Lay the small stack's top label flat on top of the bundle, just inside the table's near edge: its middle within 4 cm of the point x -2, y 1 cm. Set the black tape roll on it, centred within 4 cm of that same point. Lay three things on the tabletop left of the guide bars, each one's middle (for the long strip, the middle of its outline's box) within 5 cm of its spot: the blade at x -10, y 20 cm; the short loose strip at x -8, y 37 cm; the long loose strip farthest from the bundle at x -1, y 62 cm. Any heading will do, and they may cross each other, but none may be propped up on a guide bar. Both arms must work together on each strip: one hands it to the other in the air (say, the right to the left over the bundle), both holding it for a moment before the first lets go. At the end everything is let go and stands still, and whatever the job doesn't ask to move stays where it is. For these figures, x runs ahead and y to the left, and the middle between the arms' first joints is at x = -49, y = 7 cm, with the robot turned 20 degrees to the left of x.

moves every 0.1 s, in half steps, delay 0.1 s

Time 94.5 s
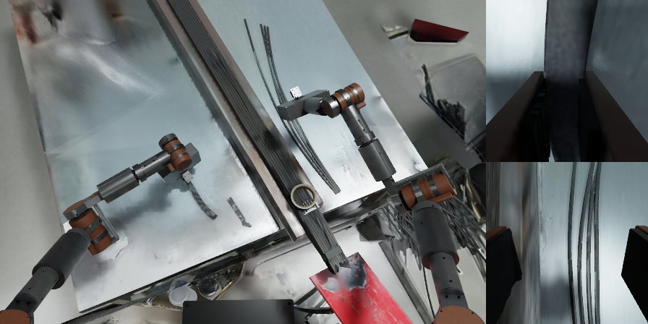C569 R541785413476582553591500541051e607746318 L448830365501600500424501435012e391757311

L500504498
L498504500
L500504500
L500504500e509512493
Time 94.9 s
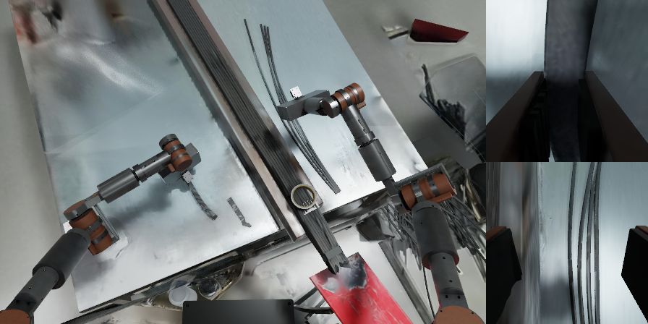C569 R541785413476582553591500541051e607746318 L448831365501600500424501435012e391758311

L500504500e509512491
L500504500
L500500500
hold
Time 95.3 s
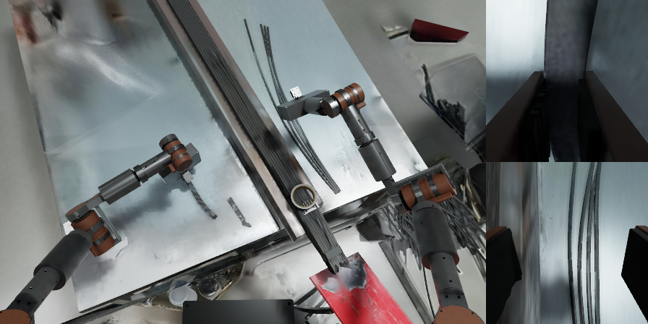C569 R541785413476582553591500541051e607746318 L448831365501600500424501435012e392759310

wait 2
L500500500500500500523
L500500500500500500523
L501460506500502500508
L501418510
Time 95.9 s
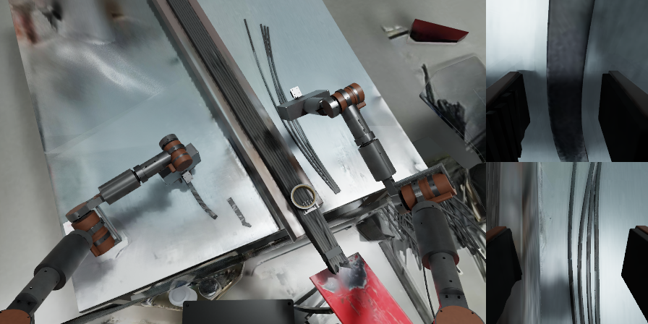C569 R541785413476582553591500541051e607746318 L448830364500600499423500436034e392758311

L506402523502504498500
L506406529502508498500
L506406529500508500500
L506406529500506500500
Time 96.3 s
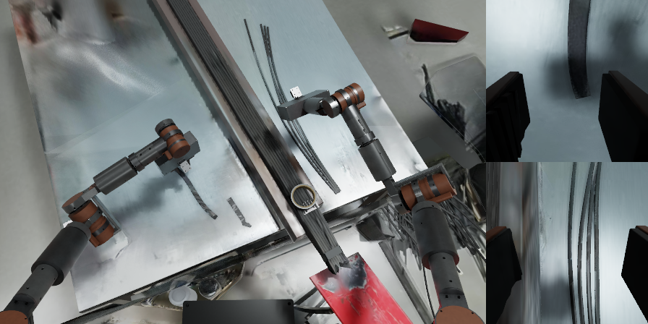C569 R541785413476582553591500541051e607746318 L449812368501600499421500439034e393750315

L508404529502508500500
L508406529502508500500
L508406529500506498500
L508406529500508498500
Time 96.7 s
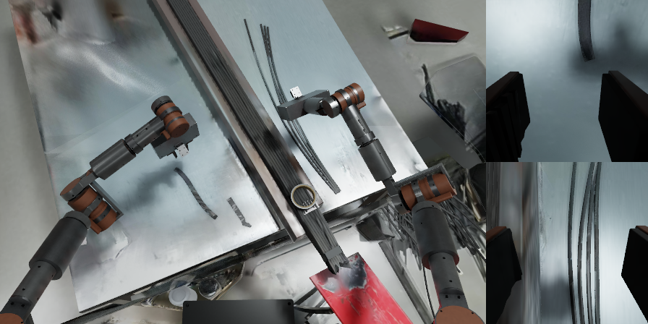C569 R541785413476582553591500541051e607746318 L450789375501600499417500444034e397736321

L505444516
L502484504
hold
hold
